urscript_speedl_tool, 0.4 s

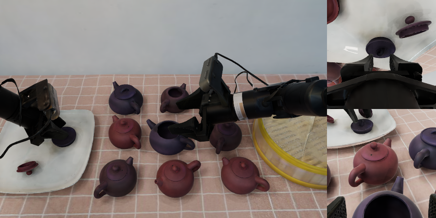R 27 453 402, -87 44 22, 25 1 97, 68. L -257 510 416, 52 83 20, -35 -1 94, 31. Camera 554, -1 73 69, 100 1 0

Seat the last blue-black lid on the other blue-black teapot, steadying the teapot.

speedl(in_tool([0.000, 0.000, 0.000, 0.00, 0.00, 0.00]), a=5) # right
rq_move(78) # right
speedl(in_tool([0.012, -0.002, 0.014, 0.02, 0.00, -0.01]), a=5) # left
rq_move(206) # left
